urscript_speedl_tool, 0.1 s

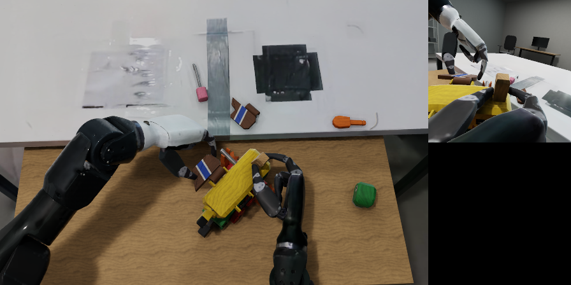R 86 821 338, -71 0 71, 70 -15 70, 20, tips 0 105 168, 1 144 186, -13 98 116, -31 103 119, -51 105 116. L -24 837 337, 54 73 -43, 66 -4 75, 50, tips 36 84 176, 37 149 185, 37 94 119, 53 96 115, 70 102 112. Camera 905, 0 91 42, 100 0 0

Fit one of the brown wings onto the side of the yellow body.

speedl(in_tool([0.000, 0.000, 0.000, 0.00, 0.00, 0.00]), a=5) # right
rq_move(255) # right
set_thumb([0.000, 0.000, 0.000]) # right
set_index([0.000, 0.000, 0.000]) # right
set_middle([0.000, 0.000, 0.000]) # right
set_ring([0.000, 0.000, 0.000]) # right
set_little([0.000, 0.000, 0.000]) # right
speedl(in_tool([0.018, -0.002, 0.014, 0.02, -0.66, -0.02]), a=5) # left
rq_move(254) # left
set_thumb([0.000, 0.000, 0.000]) # left
set_index([0.000, 0.000, 0.000]) # left
set_middle([0.000, 0.000, 0.000]) # left
set_ring([0.000, 0.000, 0.000]) # left
set_little([0.000, 0.000, 0.000]) # left
